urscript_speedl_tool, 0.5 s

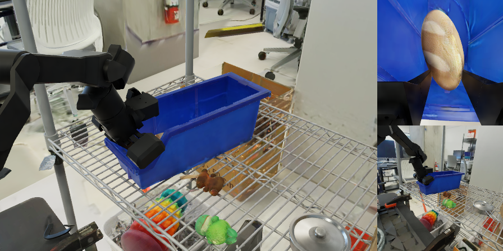R -102 459 608, 30 92 26, 63 2 -78, 45. Camera 509, 0 54 84, 100 0 0

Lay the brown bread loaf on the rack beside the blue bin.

speedl(in_tool([0.065, 0.005, -0.112, 0.03, 0.20, 0.06]), a=5)
rq_move(137)
